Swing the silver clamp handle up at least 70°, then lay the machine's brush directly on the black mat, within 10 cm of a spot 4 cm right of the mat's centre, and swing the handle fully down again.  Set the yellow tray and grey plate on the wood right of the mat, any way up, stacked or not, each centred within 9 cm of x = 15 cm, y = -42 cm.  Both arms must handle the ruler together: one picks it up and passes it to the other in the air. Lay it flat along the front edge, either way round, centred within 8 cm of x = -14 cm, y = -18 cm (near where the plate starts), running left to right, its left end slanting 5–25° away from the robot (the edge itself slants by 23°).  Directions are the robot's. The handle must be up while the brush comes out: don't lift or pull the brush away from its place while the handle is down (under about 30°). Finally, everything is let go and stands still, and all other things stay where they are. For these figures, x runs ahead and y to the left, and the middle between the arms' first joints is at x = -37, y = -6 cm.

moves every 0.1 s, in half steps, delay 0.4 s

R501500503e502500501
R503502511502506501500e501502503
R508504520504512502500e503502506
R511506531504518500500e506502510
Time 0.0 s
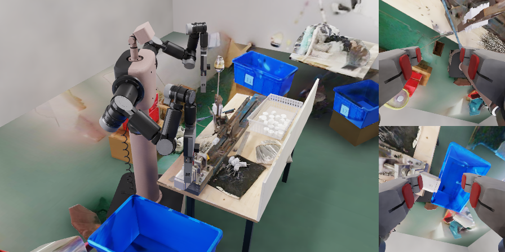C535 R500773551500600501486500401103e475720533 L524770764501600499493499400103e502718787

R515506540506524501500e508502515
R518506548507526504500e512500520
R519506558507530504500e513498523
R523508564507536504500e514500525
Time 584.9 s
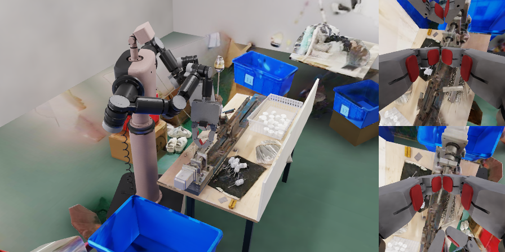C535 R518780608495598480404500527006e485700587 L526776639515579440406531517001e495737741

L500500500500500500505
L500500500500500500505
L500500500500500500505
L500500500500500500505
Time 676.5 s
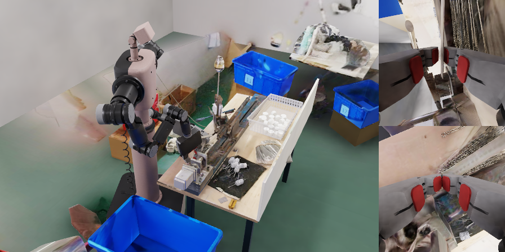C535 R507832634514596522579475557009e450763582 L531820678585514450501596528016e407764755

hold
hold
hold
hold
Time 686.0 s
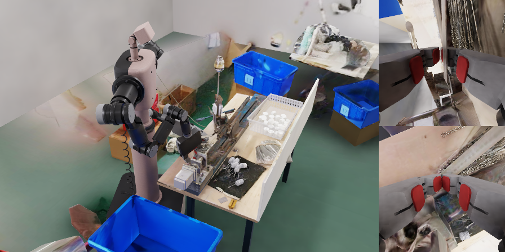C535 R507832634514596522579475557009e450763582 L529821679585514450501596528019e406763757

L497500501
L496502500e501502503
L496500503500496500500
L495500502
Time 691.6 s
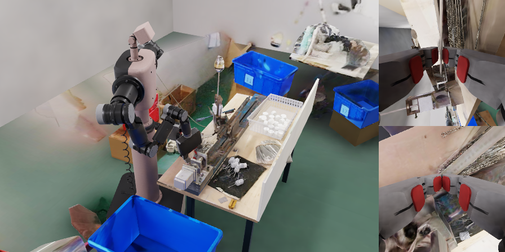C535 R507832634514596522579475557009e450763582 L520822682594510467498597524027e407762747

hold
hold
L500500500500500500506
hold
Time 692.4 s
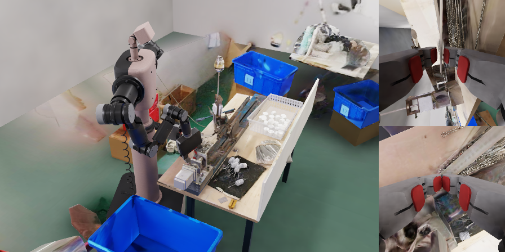C535 R507832634514596522579475557009e450763582 L520822682594510468498597524023e407762747

hold
hold
hold
hold
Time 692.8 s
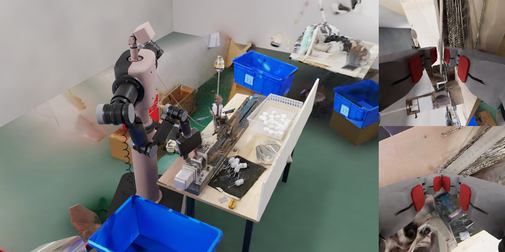C535 R507832634514596522579475557009e450763582 L520822682594510468498597524028e407762747

hold
hold
hold
hold
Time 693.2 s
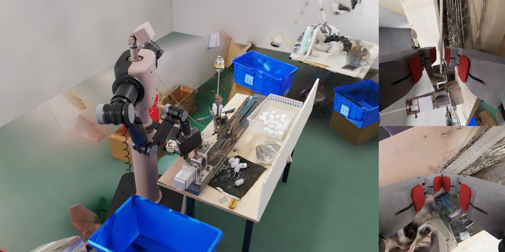C535 R507832634514596522579475557009e450763582 L520822682594510468498597524021e407762747

L500500500500500500505
hold
hold
L500500500500500500507
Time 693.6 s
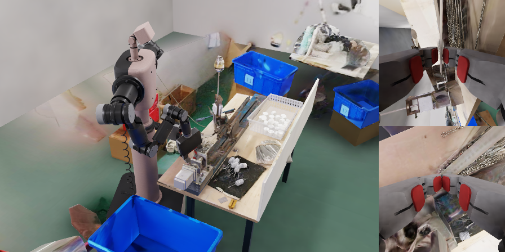C535 R507832634514596522579475557009e450763582 L520822682594510468498597524028e407762747

hold
hold
L500500500500500500505
hold
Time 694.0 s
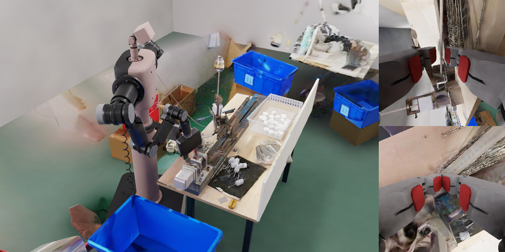C535 R507832634514596522579475557009e450763582 L520822682594510468498597524024e407762747

hold
hold
hold
hold
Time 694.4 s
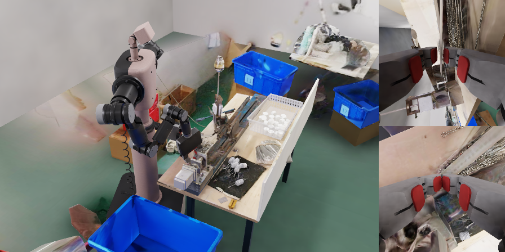C535 R507832634514596522579475557009e450763582 L520822682594510468498597524024e407762747

hold
hold
L500500500500500500505
hold
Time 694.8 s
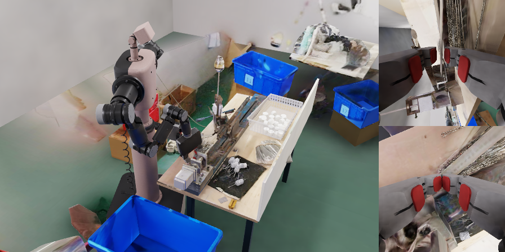C535 R507832634514596522579475557009e450763582 L520822682594510468498597524027e407762747

hold
L500500500501500498506
hold
hold
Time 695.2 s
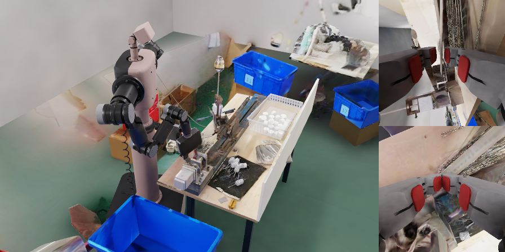C535 R507832634514596522579475557009e450763582 L520822682594510468498597524020e407762747

L500500500500500500506
hold
hold
hold
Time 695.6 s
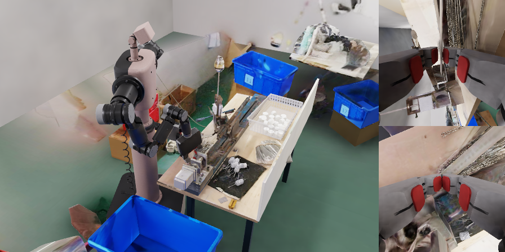C535 R507832634514596522579475557009e450763582 L520822682594510468498597525028e407762747

hold
hold
hold
hold
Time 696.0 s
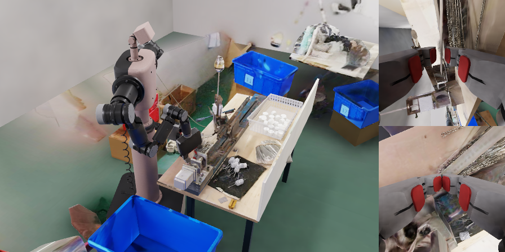C535 R507832634514596522579475557009e450763582 L520822682594510467498597525022e407762747

hold
hold
hold
L500500500500500500506
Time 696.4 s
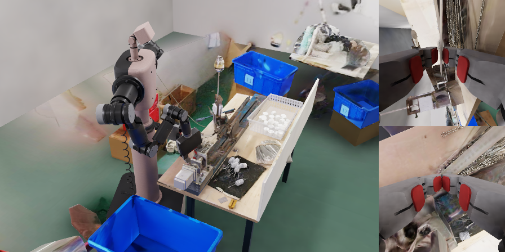C535 R507832634514596522579475557009e450763582 L520822682594510467498597525027e407762747

hold
hold
L500500500500500500506
L500500500500500500491
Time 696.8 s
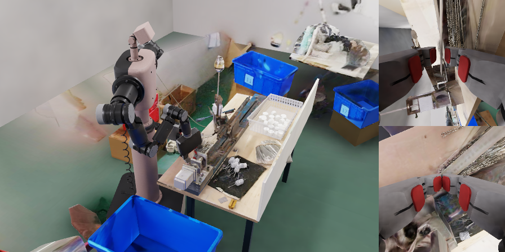C535 R507832634514596522579475557009e450763582 L520822682594510467498597525025e407762747

L500502500500500500493
hold
L499502497500500500494
L499502497500500500493
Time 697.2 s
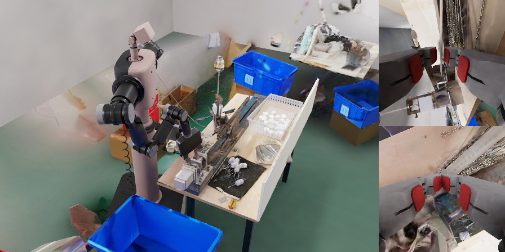C535 R507832634514596522579475557009e450763582 L520822682594510467499597526014e407762747

L499500497
hold
hold
hold
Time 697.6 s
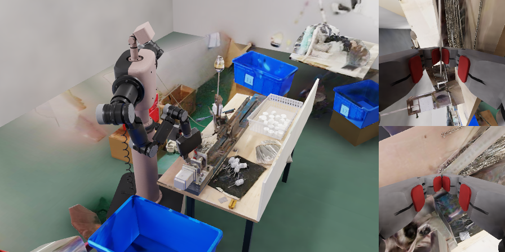C535 R507832634515596522579475557009e450763582 L520822681594510468499597526006e408762747

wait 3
L508500498500504500500
L514498496502508501500
L517496498504508502500
L517496498502508501500
L510496498
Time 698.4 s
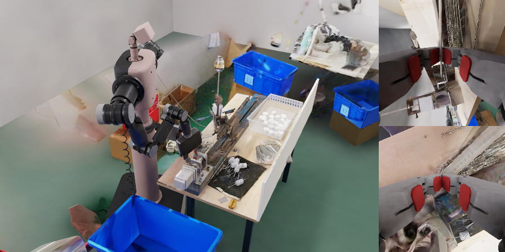C535 R507832634515596522579475557009e450763582 L521823681594510467498597525007e408763747

L508498498503506499500
L512498495502508501500
L511498497502506501500
L510498498502504501500
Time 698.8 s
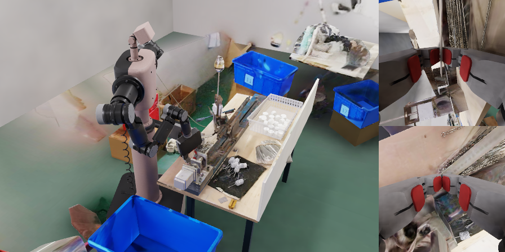C535 R507832634515596522579475556009e450763582 L523822680592511462499596526007e406763750

L510498498502506501500
L510498498
L507498499500504500500
L504500500500502500530
